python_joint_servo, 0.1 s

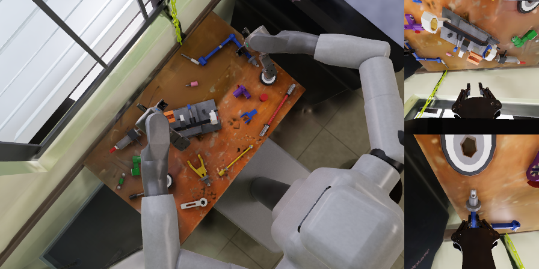R joints 55 50 -75 -71 -62 -44 45, 497 -357 17, 23 -7 -97, 19 98 -2, 13. L joints -95 19 100 -65 21 -44 -56, 573 43 220, 26 -18 -95, 12 98 -16, 26. Camera 368 78 1330, 3 -6 -100, -78 -62 1
right.servo_j([0.953, 0.868, -1.303, -1.236, -1.082, -0.768, 0.778])
right.gripper.move(0.013)
left.servo_j([-1.653, 0.338, 1.748, -1.139, 0.370, -0.766, -0.979])
left.gripper.move(0.026)

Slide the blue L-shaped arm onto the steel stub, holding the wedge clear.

right.gripper.move(0.000)
left.servo_j([-1.629, 0.295, 1.768, -1.165, 0.468, -0.814, -0.921])
left.gripper.move(0.024)
